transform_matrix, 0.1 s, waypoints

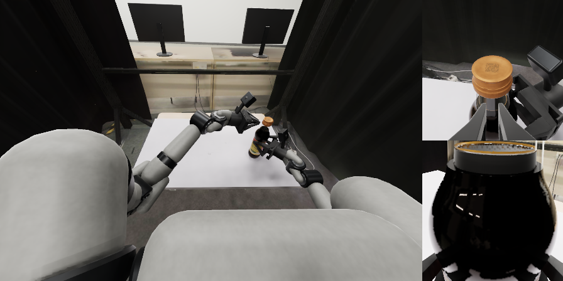R 516 -200 111, 75 66 -6, 66 -75 0, 60. L 505 -153 228, 17 -95 -26, -98 -18 0, 10. Base. Camera 68 55 572, 69 -3 -72, -2 -100 3
right matrix: 0.045 0.658 0.752 0.516 0.045 -0.753 0.656 -0.200 0.998 0.005 -0.064 0.111; gripper: 0.060
left matrix: 0.047 -0.984 0.173 0.505 -0.255 -0.179 -0.950 -0.153 0.966 0.001 -0.260 0.228; gripper: 0.010
base: 0.000 0.000 0.000

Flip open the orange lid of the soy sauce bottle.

right matrix: 0.052 0.661 0.748 0.515 0.054 -0.750 0.659 -0.201 0.997 0.006 -0.075 0.111; gripper: 0.020
left matrix: 0.050 -0.986 0.158 0.506 -0.257 -0.166 -0.952 -0.158 0.965 0.007 -0.262 0.227; gripper: 0.009
base: -0.001 0.000 0.000
